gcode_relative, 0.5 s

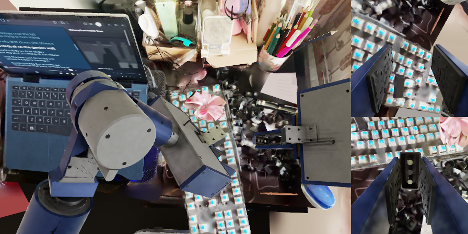R 457 -113 97, 9 55 -83, 99 -2 10, 16. L 408 -26 102, -12 -55 -83, -79 -45 41, 38. Camera 347 45 592, 30 4 -95, 3 -100 -3

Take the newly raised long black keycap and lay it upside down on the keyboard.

T1 G91 G1 X0.1 Y-0.9 Z32.4 A17.8 B-8.5 C6.3 S1.0
T2 G91 G1 X19.6 Y-17.8 Z28.7 A-17.9 B6.6 C4.3 S44.3
